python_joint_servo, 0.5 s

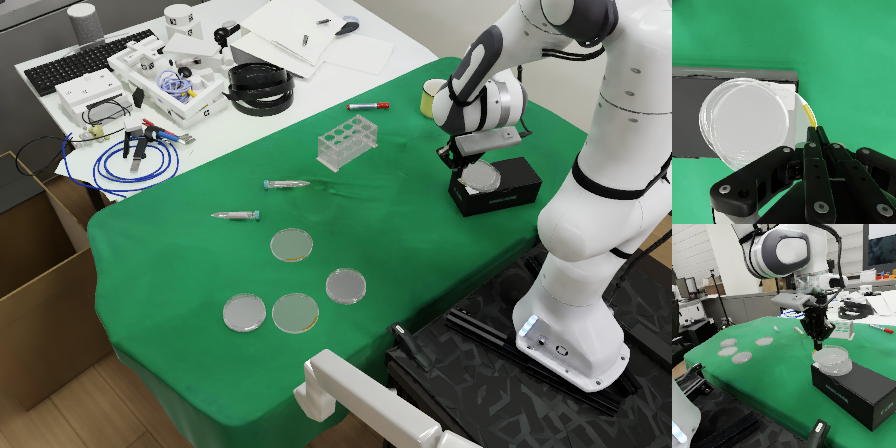R joints -7 10 -13 -152 7 161 -5, 399 -157 114, 1 0 -100, 38 93 0, 4. Camera -213 736 1053, 52 -43 -74, -63 -78 1
arm.servo_j([-0.130, 0.167, -0.220, -2.644, 0.121, 2.811, -0.082])
arm.gripper.move(0.004)

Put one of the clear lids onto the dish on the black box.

arm.servo_j([-0.130, 0.169, -0.219, -2.650, 0.125, 2.815, -0.087])
arm.gripper.move(0.023)
